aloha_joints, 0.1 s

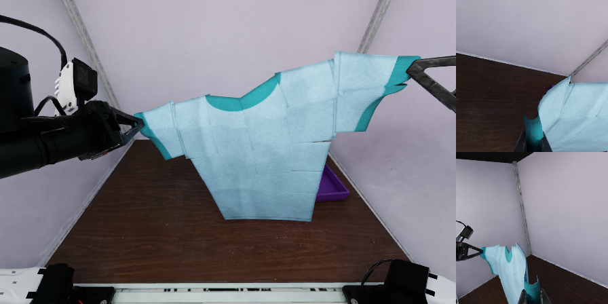R joints 41 40 78 -30 -10 9, 147 -241 526, 63 76 13, 77 -62 -13, 11. L joints -71 62 83 -48 -46 -49, 202 180 416, 88 -36 -32, -19 -87 46, 11. Camera -79 3 575, 78 0 -63, 0 -100 0
[-1.245, 1.078, 1.456, -0.838, -0.798, -0.854, 0.12, 0.709, 0.703, 1.367, -0.520, -0.169, 0.150, 0.11]

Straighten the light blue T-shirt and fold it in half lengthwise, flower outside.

[-1.501, 1.052, 1.510, -1.075, -1.092, -0.919, 0.00, 0.553, 0.572, 1.159, -0.351, -0.473, 0.246, 0.00]
